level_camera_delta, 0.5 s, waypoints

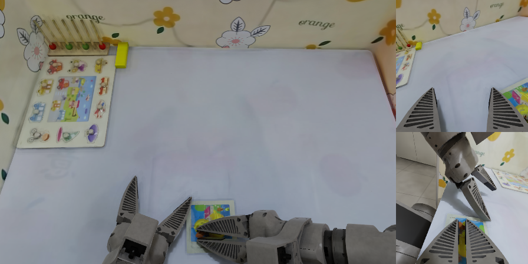R 11 568 27, -78 62 11, -5 -24 97, 14. L -84 563 114, 16 59 79, 93 17 -32, 119. Base. Camera 591, 0 91 42, 100 0 0

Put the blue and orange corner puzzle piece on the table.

R501501504496501499504 L499506497498500501501 B500500500
